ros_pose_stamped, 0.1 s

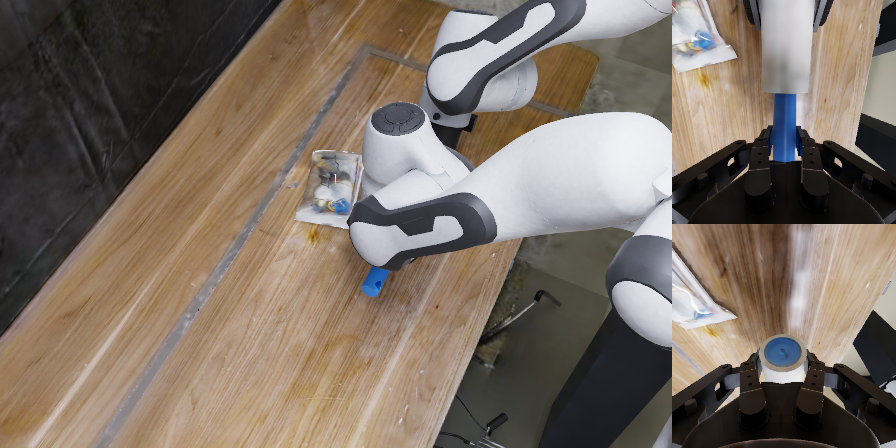R 483 -87 126, 0 50 -87, -100 0 1, 48. L 485 46 133, -1 0 -100, -100 0 1, 27. Camera 272 674 1158, 25 -52 -82, -90 -43 0
right_pose: {position: {x: 0.4833, y: -0.0869, z: 0.1260}, orientation: {x: -0.681, y: 0.685, z: 0.184, w: 0.181}}
right_gripper: {position: 0.0477}
left_pose: {position: {x: 0.4846, y: 0.0461, z: 0.1331}, orientation: {x: 0.708, y: -0.706, z: -0.002, w: 0.004}}
left_gripper: {position: 0.0274}

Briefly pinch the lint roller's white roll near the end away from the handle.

right_pose: {position: {x: 0.4837, y: -0.0878, z: 0.1249}, orientation: {x: -0.681, y: 0.685, z: 0.184, w: 0.181}}
right_gripper: {position: 0.0153}
left_pose: {position: {x: 0.4845, y: 0.0459, z: 0.1330}, orientation: {x: 0.707, y: -0.707, z: -0.002, w: 0.003}}
left_gripper: {position: 0.0000}
